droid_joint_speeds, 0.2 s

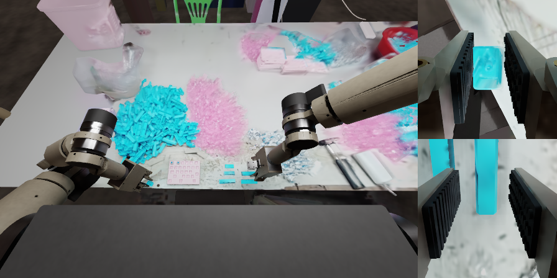R joints 25 101 120 93 -67 26 -7, 289 -175 56, 0 5 -100, 100 1 0, 29. L joints 24 87 -27 -111 119 -121 24, 248 250 53, 0 0 -100, 90 -43 0, 17. Base. Head 0 66. Camera 173 2 639, 41 1 -91, 0 -100 -1

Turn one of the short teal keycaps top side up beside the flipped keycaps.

[0.16, -0.11, -0.08, 0.25, -0.15, -0.39, 0.10, 0.60, 0.02, -0.12, -0.20, -0.10, -0.09, 0.09, 0.03, 0.81, 0.000, 0.000, 0.00, 0.00, 0.00]
